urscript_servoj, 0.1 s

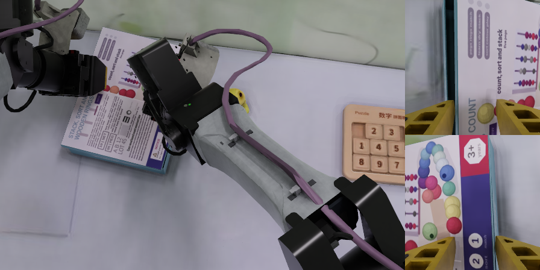R joints 42 117 85 -26 10 52, 392 83 73, 50 21 -84, -14 -94 -31, 33. L joints 9 106 73 -38 25 6, 410 224 81, 36 -37 -86, -10 -93 35, 35. Camera 56 -2 817, 35 4 -94, 11 -99 0
servoj([0.7327, 2.0385, 1.4752, -0.4591, 0.1822, 0.9079]) # right
rq_move(165) # right
servoj([0.1554, 1.8448, 1.2794, -0.6681, 0.4277, 0.1105]) # left
rq_move(160) # left

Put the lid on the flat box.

servoj([0.7309, 2.0464, 1.4916, -0.3754, 0.1420, 0.8684]) # right
rq_move(163) # right
servoj([0.1226, 1.8687, 1.2968, -0.6624, 0.4590, 0.0896]) # left
rq_move(163) # left
